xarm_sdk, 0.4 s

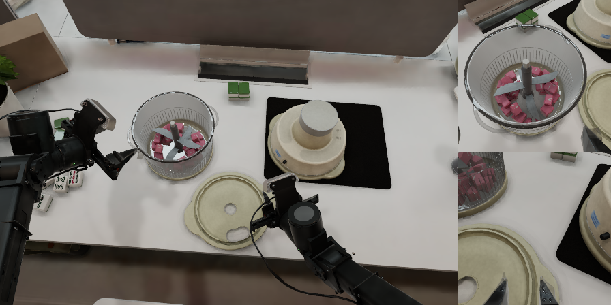R 349 -69 111, 75 42 -52, 48 -88 -3, 23. L 393 278 253, 63 -52 -58, -64 -77 0, 87. Camera 62 18 901, 44 3 -90, 8 -100 1
right.set_servo_cartesian([348.7, -69.3, 110.9, -176.7, -58.9, 25.5])
right.set_gripper_position(222)
left.set_servo_cartesian([392.8, 277.9, 253.2, 179.9, -54.2, -39.4])
left.set_gripper_position(840)

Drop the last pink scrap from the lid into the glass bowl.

finish()
